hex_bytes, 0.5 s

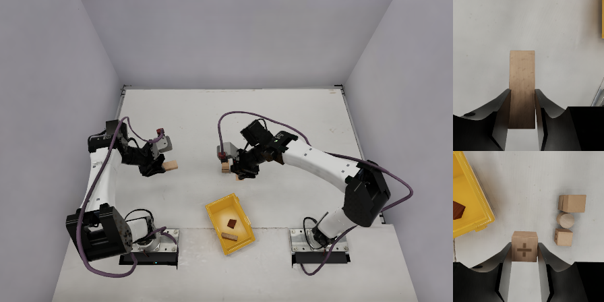R 52 825 378, -59 80 -3, -4 1 100, 30. L -232 795 395, 65 71 26, 38 -1 -92, 30. Camera 963, 0 87 50, 100 0 0

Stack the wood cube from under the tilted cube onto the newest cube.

66AAA387C7778008A6FFF800800800800800800FFF
